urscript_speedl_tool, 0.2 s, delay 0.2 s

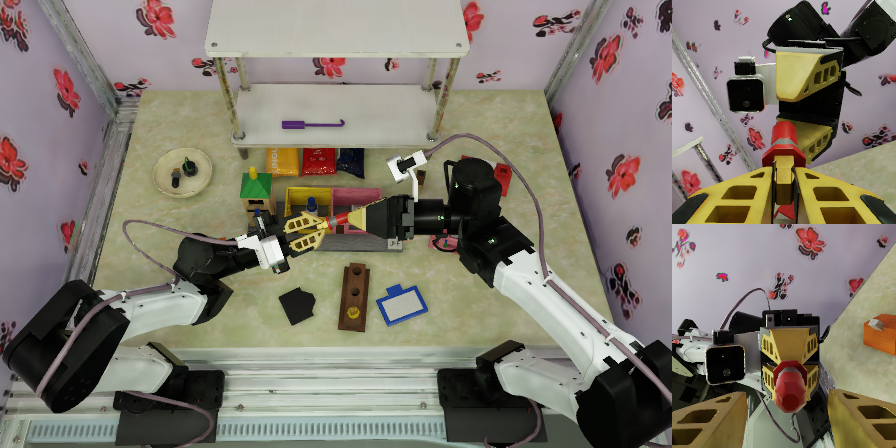R 35 641 374, -99 10 6, 12 81 57, 40. L -26 660 366, 93 -29 21, 33 50 -80, 10. Camera 952, 0 87 49, 100 0 0

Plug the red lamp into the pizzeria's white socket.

speedl(in_tool([-0.012, -0.002, 0.027, 0.00, 0.00, 0.00]), a=5) # right
rq_move(146) # right
speedl(in_tool([-0.002, 0.001, 0.000, 0.00, -0.03, -0.01]), a=5) # left
rq_move(255) # left
